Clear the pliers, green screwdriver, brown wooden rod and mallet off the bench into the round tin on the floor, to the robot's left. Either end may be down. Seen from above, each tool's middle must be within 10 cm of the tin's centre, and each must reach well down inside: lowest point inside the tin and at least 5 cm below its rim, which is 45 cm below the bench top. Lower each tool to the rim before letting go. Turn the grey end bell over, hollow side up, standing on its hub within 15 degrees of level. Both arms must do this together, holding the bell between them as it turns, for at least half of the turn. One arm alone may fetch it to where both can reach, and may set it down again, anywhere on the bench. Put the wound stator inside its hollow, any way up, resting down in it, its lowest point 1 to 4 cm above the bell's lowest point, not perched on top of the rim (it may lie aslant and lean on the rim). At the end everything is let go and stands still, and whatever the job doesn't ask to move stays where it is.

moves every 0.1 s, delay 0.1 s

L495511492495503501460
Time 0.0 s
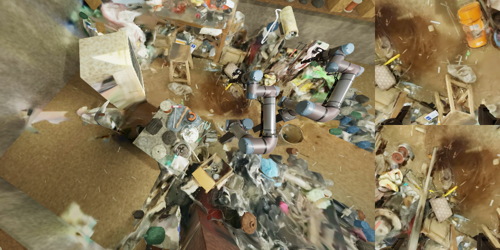C574 R776761488486588545405501469087 L602758433485586550405500470088

L490522483490506502460
L482541468481512503460
L475556456475517505490
L470568446469521505462
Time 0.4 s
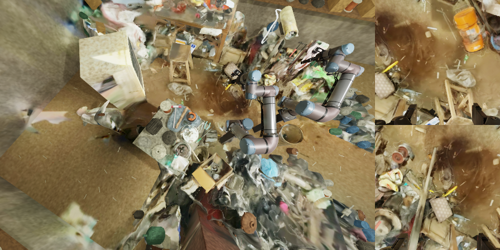C574 R776761488486588545405501469087 L599764429486590542403495477059

L466576439465523506477
L464580435463524506489
L463582433462525506489
L462583432461525506500
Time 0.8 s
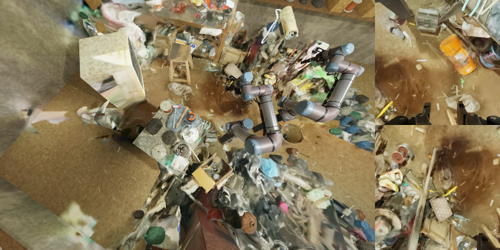C574 R776761488486588545405501469087 L591782414486598517401486498036

L462583431461525506500
L461583431461525506500
L461583431461525506500
L461582431461526506500
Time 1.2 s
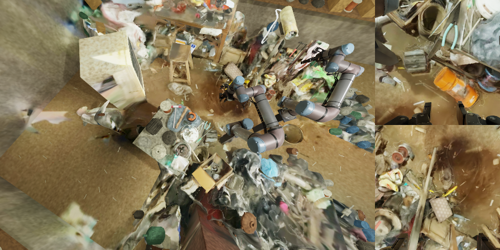C574 R776761488486588545405501469087 L582802398481597488404484524036

L461582431461526507500
L462579433462525506500
L463576436463524506500
L468565445469520505500
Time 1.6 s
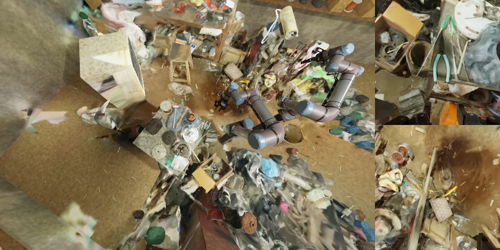C574 R776761488486588545405501469087 L572822382471588463413491548036

L473554454474517505500
L482537468482512503500
L489523480489508502500
L494512489494504501500
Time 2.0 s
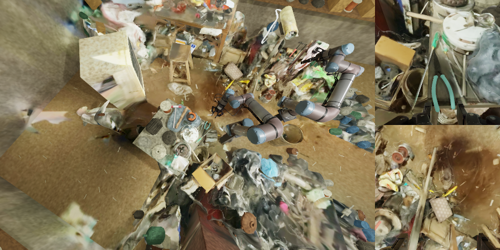C574 R776761488486588545405501469087 L566834372462578451420499560036

L497506494497502501500
L499502497
hold
hold
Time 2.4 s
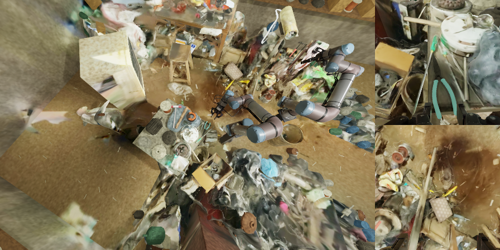C574 R776761488486588545405501469087 L566836371461577449421500561036

hold
hold
L500507492497502499487
L501513483494504498487
L502525469490508497487
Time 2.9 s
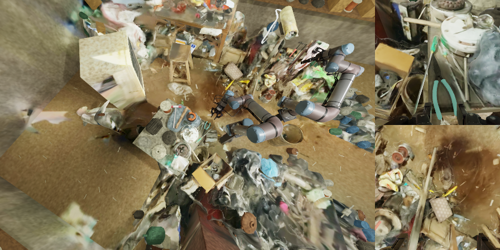C574 R776761488486588545405501469087 L566836370460576449421501562036

L503534457486511496490
L504540450484513496500
L504543447482514496500
L503538452484512496500
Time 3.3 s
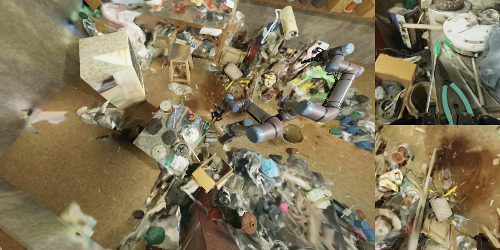C574 R776761488486588545405501469087 L567845359458571444428510568023

L503533458486510497500
L502522471491507498500
L501514482494505498500
L501507490497503499500
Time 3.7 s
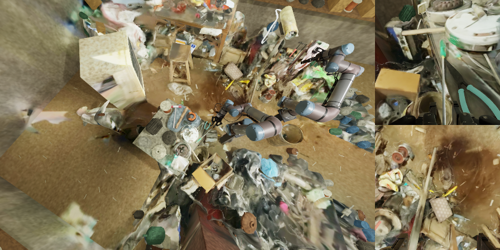C574 R776761488486588545405501469087 L567852350455566440433519572023

L500504495
L500502498
hold
hold
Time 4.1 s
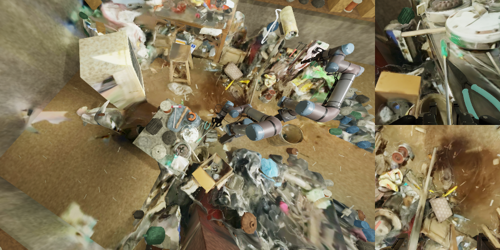C574 R776761488486588545405501469087 L567853349454565440434521573023

hold
L497510496
L494519492
L493524491
L493524491
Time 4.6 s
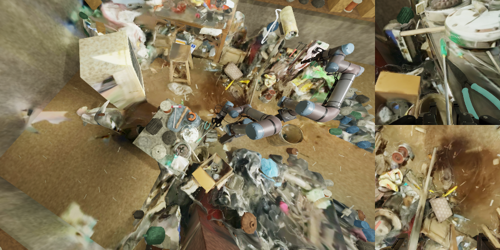C574 R776761488486588545405501469087 L566855348454565440435521573023

L495521493
L497518495
L498515496
L499514497
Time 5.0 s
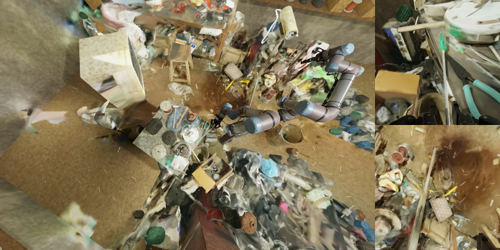C574 R776761488486588545405501469087 L565860347454565440435521573023

L499513498
L499513499
L500510499500499500477
L500506499500499500477
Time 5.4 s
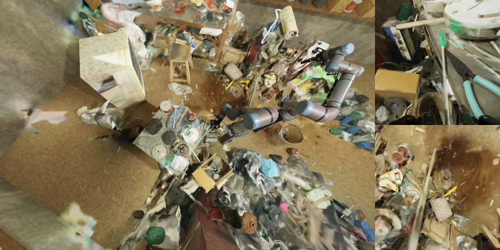C574 R776761488486588545405501469087 L565864346454565440435521573023

L500504499500499500477
hold
L500501500500500500490
L500500500500500500495
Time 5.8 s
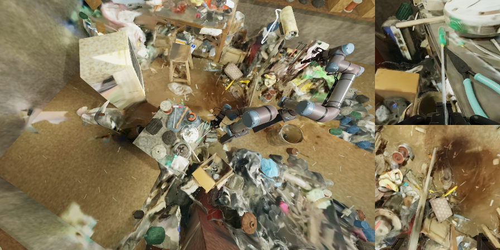C574 R776761488486588545405501469087 L565864346454565440434521573005

L500500500500500500495
L500500500500500500495
L501493495500497500495
L503486491500494500495
L503480483501486500495
L502477477501480500495
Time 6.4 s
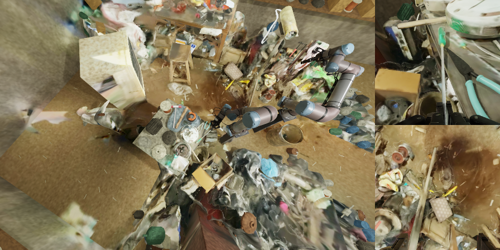C574 R776761488486588545405501469087 L565863345456565438432521571005

L501473469506472500495
L501468462510466501495
L500465456514461501495
L500462451518458502495
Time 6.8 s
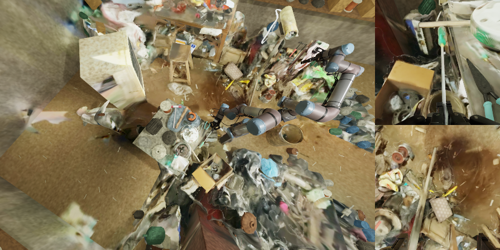C574 R776761488486588545405501469087 L566856337471569433417518554005

L501469446522456503495
L501475443525456504495
L501485440528456506495
L501493438530456508495
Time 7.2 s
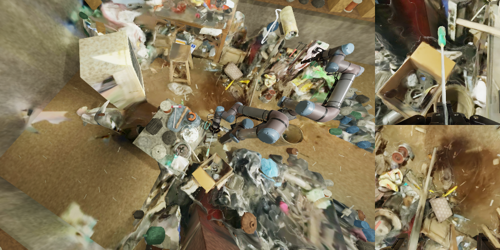C574 R776761488486588545405501469087 L566849324494580440403509522005

L500503439532457509495
L498510440532457510495
L495524445533459512495
L492536449533459514495
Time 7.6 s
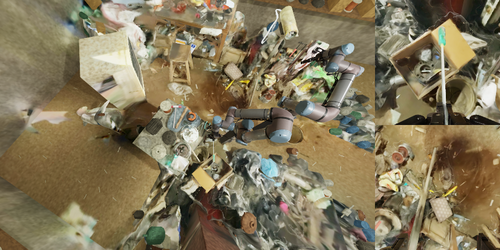C574 R776761488486588545405501469087 L566851310506593464401501487005

L488553456534461517495
L485566462534461519495
L483578469532464520495
L482587475531465521495
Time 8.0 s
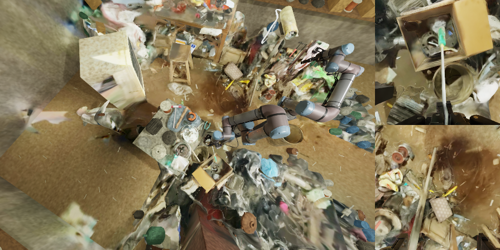C574 R776761488486588545405501469087 L563864300499600493411496455005

L481594480530467521495
L480598483529468521495
L476601489526472519495
L472602493523475517495
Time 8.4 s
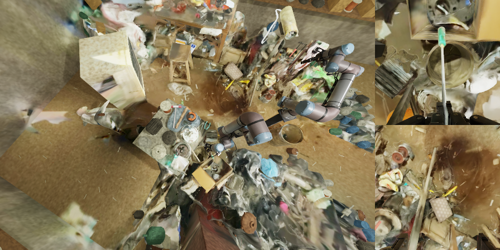C574 R776761488486588545405501469087 L558887295481597515427497431005

L466602501516482512495
L462601507511488508495
L466598509506493505495
L470595510503496503495
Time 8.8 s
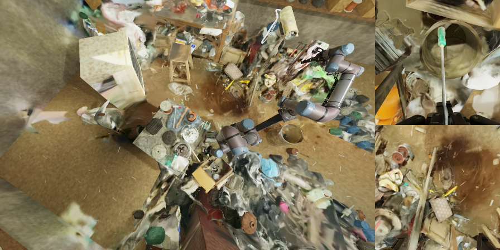C574 R776761488486588545405501469087 L550911295469592524438500421005

L479592508
L487590506
L493588503
L498588502
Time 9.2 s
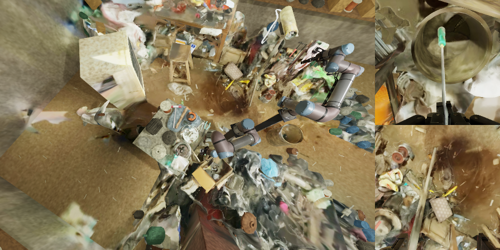C574 R776761488486588545405501469087 L545933297468592524440500420005

L500587501
L501586500
L501576500
L501566500
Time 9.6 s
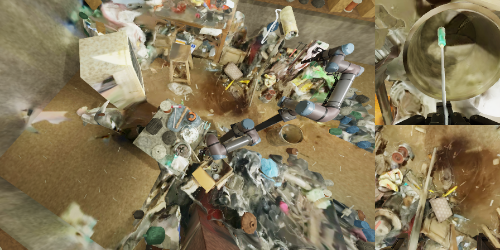C574 R776761488486588545405501469087 L544954297468591524440500420005

L501546500500500500540
L501530499500500500540
L501516499500500500540
L500508499500500500540
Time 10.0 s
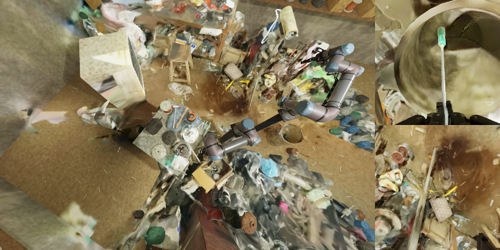C574 R776761488486588545405501469087 L545965297468591524440500420018

L500504499500500500527
L500502499500500500513
hold
hold
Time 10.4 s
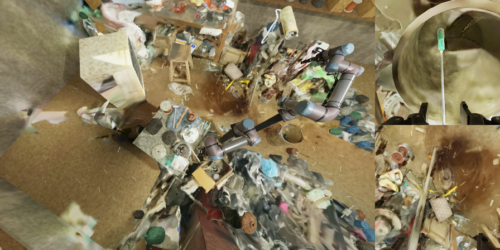C574 R776761488486588545405501469087 L544965297468591524439500420045

hold
L504489496499500498500
L507476492498500497500
L513453484496500495500
L517433477495500493500
L522415475493502491491
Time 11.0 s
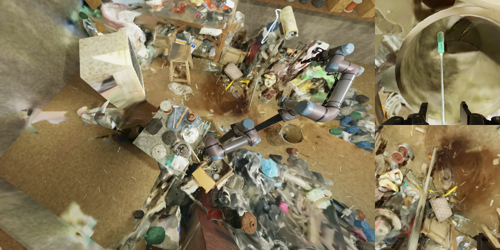C574 R776761488486588545405501469087 L547959295471593522439500420045

L524402475491503490491
L524391484489508489491
L524383491487511488490
L522379501486515488500
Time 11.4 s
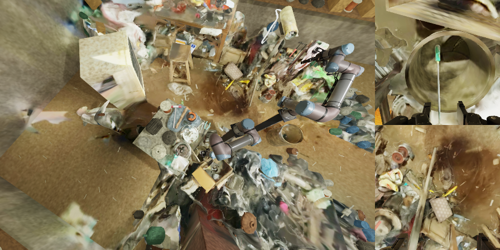C574 R776761488486588545405501469087 L552935289480597516436499423036

L521376508485518488500
L521375512484520488500
L521374514484521488500
L520374515484521488500
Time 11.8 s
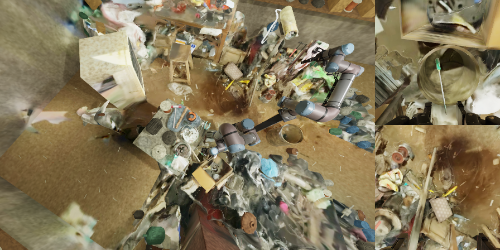C574 R776761488486588545405501469087 L556905291492599506425498433035

L520374515484521488500
L518375520481523488500
L517376525479526488500
L510392536474530490500
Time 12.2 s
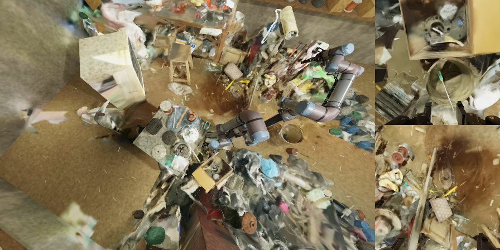C574 R776761488486588545405501469087 L560875295502600492414498449035

L504407545471533491500
L495432555468535494500
L489453561467535497500
L483472566466536499500
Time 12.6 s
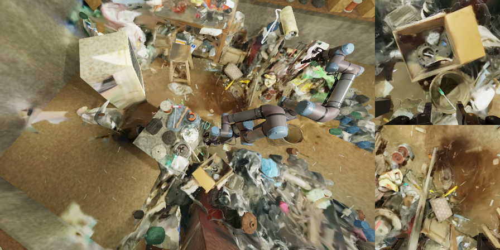C574 R776761488486588545405501469087 L561854306504594467403496475035

L479484569466536501500
L476492572465537502500
L474496573465537502500
L474499572466536502500
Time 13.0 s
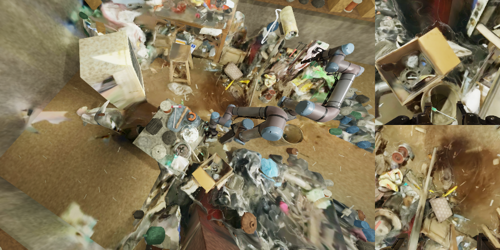C574 R776761488486588545405501469087 L555851322491581442400493507035

L475500571467536502500
L477508557473530502500
L479516544478525502500
L482523525485517501500
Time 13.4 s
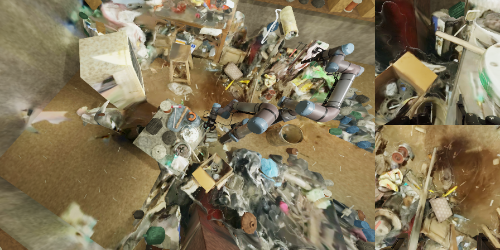C574 R776761488486588545405501469087 L549852338472564428406498535035

L486528510490511501500
L491523502495506501500
L495516499497504500500
L497509499
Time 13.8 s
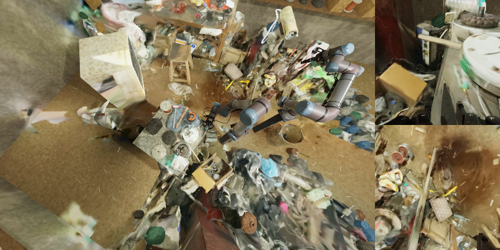C574 R776761488486588545405501469087 L546858340465558426410500543035

L499505500
L500502500
hold
hold
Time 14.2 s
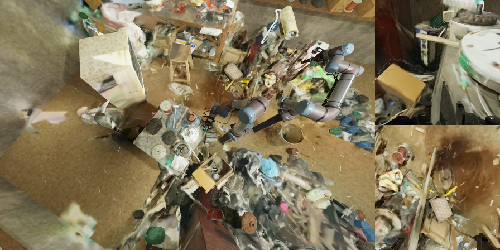C574 R776761488486588545405501469087 L546859340464557426410501544035

hold
L500501500
L500502500
L500503500
L500504500
L500504500
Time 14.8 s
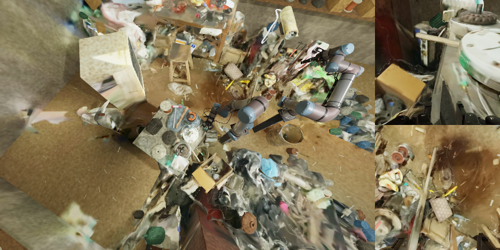C574 R776761488486588545405501469087 L546859340464557427410501544035

L500503500
L500503500
L500503500
L500504500
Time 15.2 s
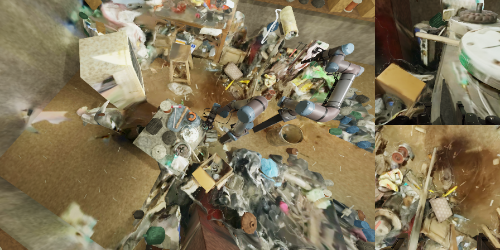C574 R776761488486588545405501469087 L546860340464557427410501545035

L500504500
L500503500
L500503500
L500503500
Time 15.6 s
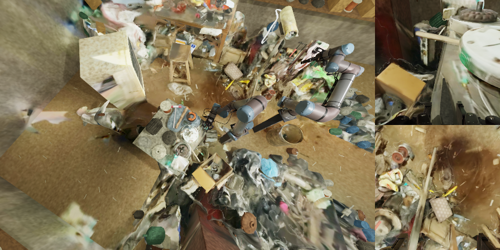C574 R776761488486588545405501469087 L546861340464557427410501545035

L500503500
L500503500
L500504500
L500504500
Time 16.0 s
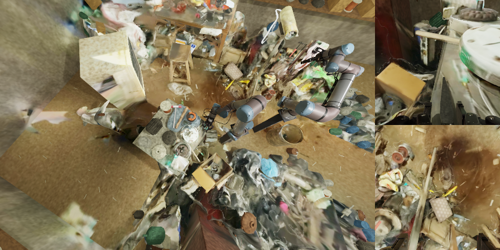C574 R776761488486588545405501469087 L546861340464557427410501545035

L500504500
L500504500
L500503500
L500503500
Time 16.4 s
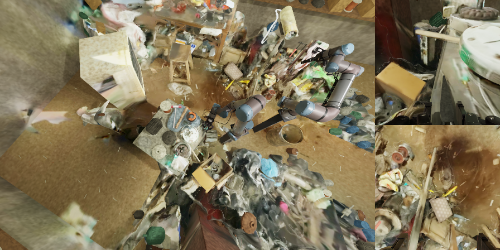C574 R776761488486588545405501469087 L546862340464557427410501545035

L500503500
L500504500
L500504500
L500504500
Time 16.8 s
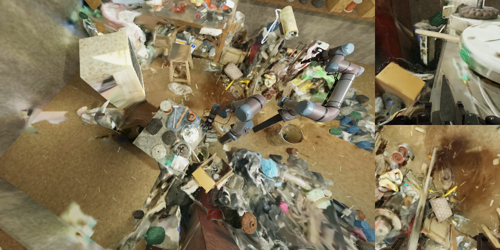C574 R776761488486588545405501469087 L546863340464557427411501545035

L500500500
hold
L500499500
L501498500
L501497500
L501496500
L500497501
L500497501500500500465
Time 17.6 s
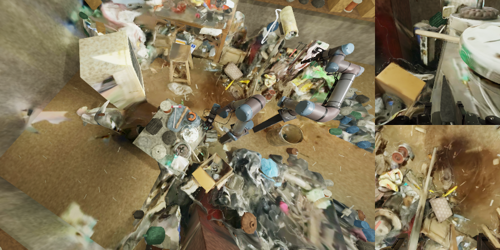C574 R776761488486588545405501469087 L546862340464557426411501545035

L500498501500500501465
L500499501500500501465
hold
L499499501500500500479
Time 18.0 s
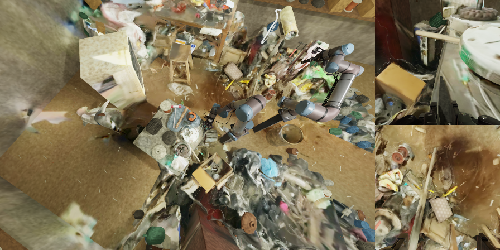C574 R776761488486588545405501469087 L546862340464557426411501545019

L499499500500500500481
L500499500500500500481
L502485499501500500481
L505471497
L512462485507494500490
